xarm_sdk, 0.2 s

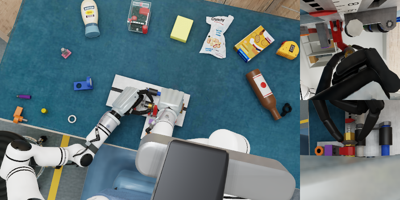R 370 -12 88, -22 36 -91, 96 -6 -26, 15, tips -30 86 132, -34 116 131, -30 80 72, -46 83 67, -64 89 60. L 374 36 93, -2 -99 -17, 99 -5 14, 25, tips 34 80 133, 39 121 132, 32 81 71, 49 85 65, 65 90 57. Camera 194 1 1125, 19 4 -98, 20 -98 0
right.set_servo_cartesian([369.8, -12.0, 87.8, -163.9, -19.5, 80.7])
right.set_gripper_position(132)
right.move_thumb(-29.9, 86.0, 132.0)
right.move_index(-34.3, 115.6, 131.2)
right.move_middle(-29.5, 80.0, 72.2)
right.move_ring(-46.4, 83.4, 66.5)
right.move_little(-63.7, 88.9, 60.0)
left.set_servo_cartesian([373.9, 36.4, 92.7, 140.8, 77.5, 48.7])
left.set_gripper_position(218)
left.move_thumb(33.8, 80.4, 133.2)
left.move_index(38.8, 121.0, 131.8)
left.move_middle(32.0, 80.5, 71.3)
left.move_ring(49.2, 85.4, 65.3)
left.move_little(65.4, 90.0, 57.3)

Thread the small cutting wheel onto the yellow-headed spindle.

right.set_gripper_position(0)
right.move_thumb(-29.9, 85.5, 132.2)
right.move_index(-34.2, 115.3, 131.1)
left.set_servo_cartesian([373.4, 37.9, 90.2, 142.0, 77.1, 50.3])
left.set_gripper_position(285)
left.move_ring(49.1, 85.4, 65.2)
